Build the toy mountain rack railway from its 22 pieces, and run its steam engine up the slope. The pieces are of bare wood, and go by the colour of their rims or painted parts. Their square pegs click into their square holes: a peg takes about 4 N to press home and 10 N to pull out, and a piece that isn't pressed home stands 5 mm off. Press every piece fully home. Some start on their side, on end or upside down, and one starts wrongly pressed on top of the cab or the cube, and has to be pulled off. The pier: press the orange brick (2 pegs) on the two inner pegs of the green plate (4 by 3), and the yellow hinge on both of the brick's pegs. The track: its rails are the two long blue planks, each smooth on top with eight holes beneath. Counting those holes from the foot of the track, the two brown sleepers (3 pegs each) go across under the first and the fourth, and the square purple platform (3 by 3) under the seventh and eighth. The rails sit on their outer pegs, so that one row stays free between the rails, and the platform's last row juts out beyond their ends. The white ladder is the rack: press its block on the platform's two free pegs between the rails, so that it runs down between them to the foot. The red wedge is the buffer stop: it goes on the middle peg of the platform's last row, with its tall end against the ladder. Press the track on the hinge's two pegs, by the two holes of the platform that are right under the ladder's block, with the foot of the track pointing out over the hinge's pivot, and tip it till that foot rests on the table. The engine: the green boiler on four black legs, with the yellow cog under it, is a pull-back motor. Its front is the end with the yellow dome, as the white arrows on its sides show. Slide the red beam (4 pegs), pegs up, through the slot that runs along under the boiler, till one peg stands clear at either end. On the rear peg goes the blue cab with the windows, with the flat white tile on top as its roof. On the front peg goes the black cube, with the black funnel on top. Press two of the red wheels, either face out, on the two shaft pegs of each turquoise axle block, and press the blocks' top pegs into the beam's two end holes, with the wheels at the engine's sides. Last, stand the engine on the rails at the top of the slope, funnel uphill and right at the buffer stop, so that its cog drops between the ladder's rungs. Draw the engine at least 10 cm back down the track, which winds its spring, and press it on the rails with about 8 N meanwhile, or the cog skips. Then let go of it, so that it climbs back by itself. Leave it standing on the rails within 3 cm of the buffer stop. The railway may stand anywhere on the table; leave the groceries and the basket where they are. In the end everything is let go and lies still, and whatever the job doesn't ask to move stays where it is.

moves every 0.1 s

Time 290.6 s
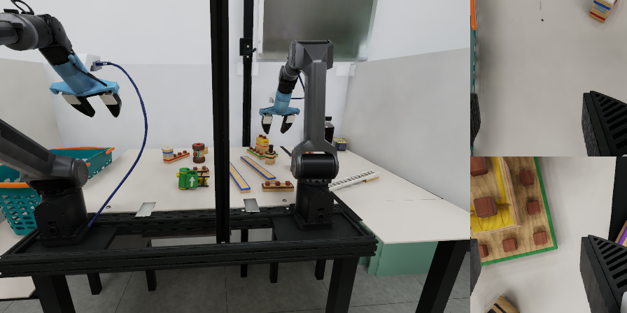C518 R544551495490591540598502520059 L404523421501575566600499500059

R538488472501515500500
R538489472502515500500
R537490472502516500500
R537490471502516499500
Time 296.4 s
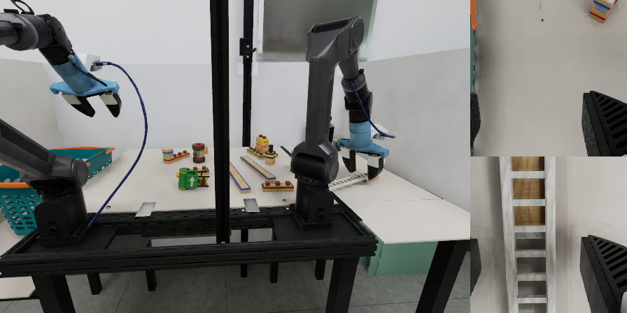C518 R607573428525596512542501409059 L404523421501575566600499500059

R495513499
R495510499
R495507499
R494505498
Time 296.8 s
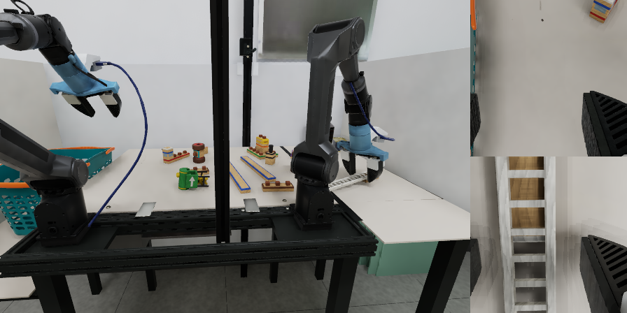C518 R607575428525596512541501409059 L404523421501575566600499500059

R494504498
R495503499
R497501500
hold
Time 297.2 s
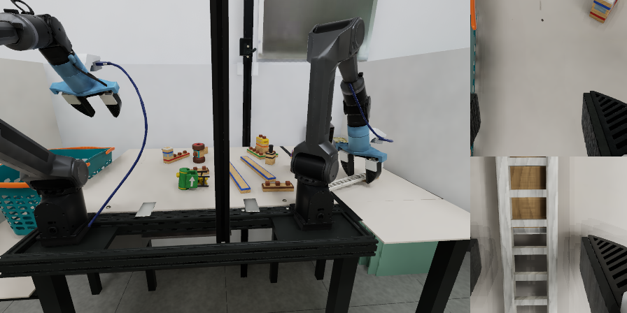C518 R606576428524596511542500409059 L404523421501575566600499500059

hold
hold
hold
R501500500500500500460
R501500500500500500460
